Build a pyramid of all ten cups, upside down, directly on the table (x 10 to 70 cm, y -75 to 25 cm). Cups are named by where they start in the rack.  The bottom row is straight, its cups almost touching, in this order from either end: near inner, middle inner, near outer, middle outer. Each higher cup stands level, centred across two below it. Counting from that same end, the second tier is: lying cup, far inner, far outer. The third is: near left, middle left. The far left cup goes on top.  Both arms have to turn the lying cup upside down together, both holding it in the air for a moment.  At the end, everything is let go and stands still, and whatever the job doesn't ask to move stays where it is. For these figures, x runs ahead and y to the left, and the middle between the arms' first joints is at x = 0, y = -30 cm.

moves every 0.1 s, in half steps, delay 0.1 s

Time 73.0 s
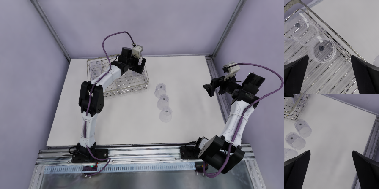C559 R586665371457534584589500546090 L491700432547556568583500444089

L499472539513506491500
L497476537511506491500
L498476535511506491500
L499474537511506491500
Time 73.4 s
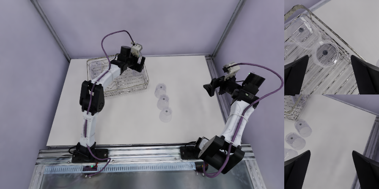C559 R586665371457534584589500546090 L490701435548555568582500443089

L500472534511506491500
L501470530511506491500
L504470522511504493500
L505470518511504493500
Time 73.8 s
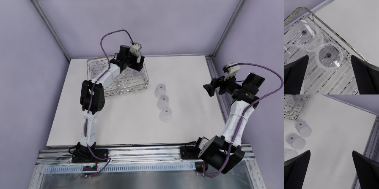C559 R586665371457534584589500546090 L489701437549554568582500442089

L505470518511504493500
L505470518511504493500
L505472518511504493500
L504478516508502494500
L501488511505502497500
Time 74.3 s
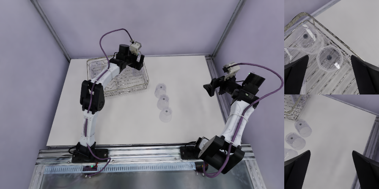C559 R586665371457534584589500546090 L489698439551550570581500441089

L503498503
L502504499
L501506498
L501504498
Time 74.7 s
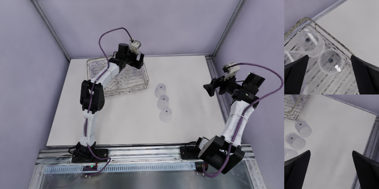C559 R586665371457534584589500546090 L490697440552549570580500440089

L501504498
L501504498
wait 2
L501520498498498499495
L501534498498498499495
L502546499498498499495
L501548496
L502550494
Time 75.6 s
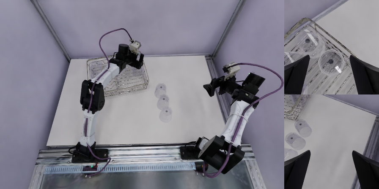C559 R586665371457534584589500546090 L490699440552548570580501440084

L500544494
L500540494
L500538494
L502540494
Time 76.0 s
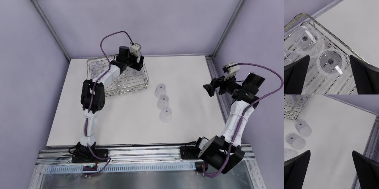C559 R586665371457534584589500546090 L490703440552549570580501440084

L502540494
L500540494
L500534492
L500530492
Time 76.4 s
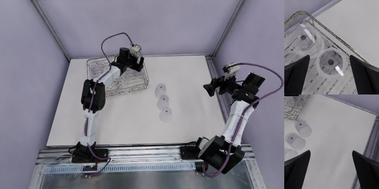C559 R586665371457534584589500546090 L490706441552549570580501440084

L500524492
L499522491
L499524491
L499524491
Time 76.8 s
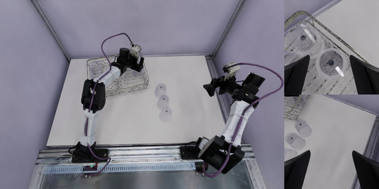C559 R586665371457534584589500546090 L490706441552548571580501440084

L499522491
L500512494
L501504498
hold
